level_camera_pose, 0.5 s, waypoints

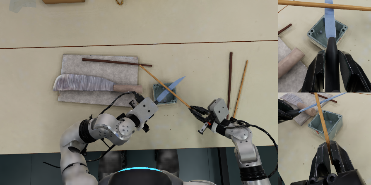R 179 765 82, -70 48 53, 61 2 79, 6. L 42 758 89, 56 66 50, 66 2 -75, 20. Camera 850, 0 98 18, 100 0 0
R545691270430548553561502579006 L510690272556566550566502425020

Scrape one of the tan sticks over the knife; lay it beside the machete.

R558695260432552552561501579003 L510690272556566550566502425000
